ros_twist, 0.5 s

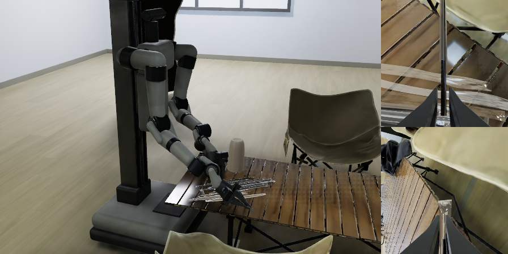R 588 -355 72, 88 -5 -48, -45 -43 -78, 6. L 433 -196 66, 50 -49 -71, -70 -71 0, 13. Base. Camera 867 -1673 875, -34 88 -34, 93 36 0

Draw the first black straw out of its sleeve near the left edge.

right_twist: {linear: {x: 0.001, y: 0.002, z: 0.001}, angular: {x: 0.00, y: 0.00, z: 0.00}}
right_gripper: {position: 0.003}
left_twist: {linear: {x: 0.001, y: 0.016, z: 0.019}, angular: {x: -0.03, y: -0.06, z: 0.01}}
left_gripper: {position: 0.001}
cmd_vel: {linear: {x: 0.000, y: 0.000}, angular: {z: 0.000}}
